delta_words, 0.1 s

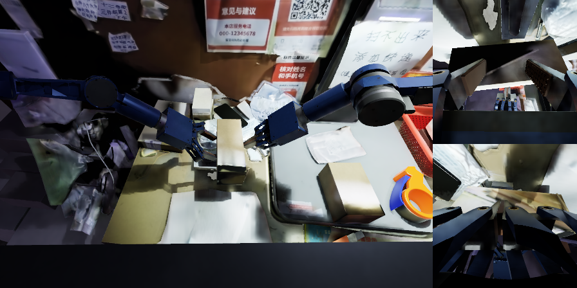R 97 498 376, -60 79 13, -1 16 -99, 0. L -6 508 370, 72 70 7, 0 -10 100, 61. Base. Head 0 53. Camera 648, 0 80 60, 100 0 0

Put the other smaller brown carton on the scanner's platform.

R right 11 near 4 L right 11 up 1 near 4 tipaway 0 close 1 B500500500 E500500
